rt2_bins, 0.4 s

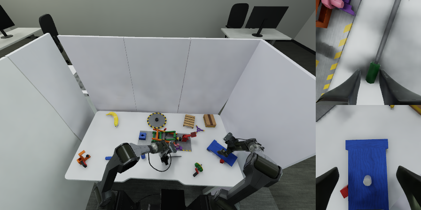R 323 -416 82, 32 32 -89, 71 -70 0, 99. L 262 1 17, 13 -3 -99, -92 -38 -10, 31. Camera -95 19 944, 68 4 -73, 5 -100 0

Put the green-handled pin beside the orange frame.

0 128 128 128 128 128 128 0 127 132 128 61 100 126 173
